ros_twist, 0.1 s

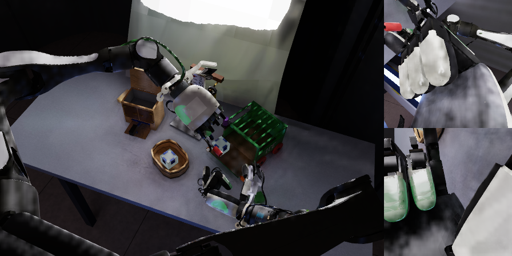R 371 -94 76, 88 36 -32, 40 -91 7, 90, tips 27 131 77, 29 17 88, 26 77 6, 42 73 -5, 58 70 -17. L 398 -14 206, 14 -1 -99, -46 -88 -6, 25, tips 19 -93 72, 21 -47 86, 10 -74 11, 26 -74 1, 43 -74 -10. Camera -126 -221 880, 57 27 -77, 41 -91 0

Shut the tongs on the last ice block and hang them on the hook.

right_twist: {linear: {x: -0.003, y: -0.005, z: -0.008}, angular: {x: 0.04, y: 0.02, z: 0.09}}
right_gripper: {position: 0.095}
right_thumb: {thumb_x: 0.000, thumb_y: 0.000, thumb_z: 0.000}
right_index: {index_x: 0.000, index_y: 0.000, index_z: 0.000}
right_middle: {middle_x: 0.000, middle_y: 0.000, middle_z: 0.000}
right_ring: {ring_x: 0.000, ring_y: 0.000, ring_z: 0.000}
right_little: {little_x: 0.000, little_y: 0.000, little_z: 0.000}
left_twist: {linear: {x: 0.132, y: -0.147, z: -0.060}, angular: {x: -0.03, y: 0.07, z: 0.13}}
left_gripper: {position: 0.000}
left_thumb: {thumb_x: 0.000, thumb_y: 0.000, thumb_z: 0.000}
left_index: {index_x: 0.000, index_y: 0.000, index_z: 0.000}
left_middle: {middle_x: 0.000, middle_y: 0.000, middle_z: 0.000}
left_ring: {ring_x: 0.000, ring_y: 0.000, ring_z: 0.000}
left_little: {little_x: 0.000, little_y: 0.000, little_z: 0.000}
